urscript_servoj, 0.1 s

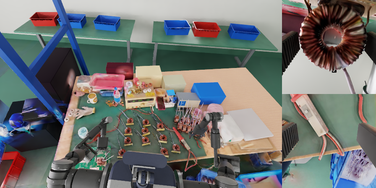R joints -58 62 88 -104 35 133 11, 459 -423 159, 0 0 -100, 1 -100 0, 67. L joints -117 -83 125 -58 -66 135 -60, 221 340 53, -94 -11 -33, 19 -96 -21, 73. Camera -114 9 1329, 66 4 -75, 9 -100 3
servoj([-1.0076, 1.0779, 1.5342, -1.8169, 0.6111, 2.3281, 0.1912]) # right
rq_move(27) # right
servoj([-2.0354, -1.4425, 2.1891, -1.0046, -1.1599, 2.3589, -1.0457]) # left
rq_move(7) # left

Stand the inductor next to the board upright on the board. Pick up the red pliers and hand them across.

servoj([-1.0504, 0.9997, 1.5811, -1.8127, 0.6917, 2.2411, 0.0456]) # right
rq_move(120) # right
servoj([-2.1166, -1.4647, 2.2023, -0.8848, -1.1365, 2.3518, -0.9821]) # left
rq_move(0) # left
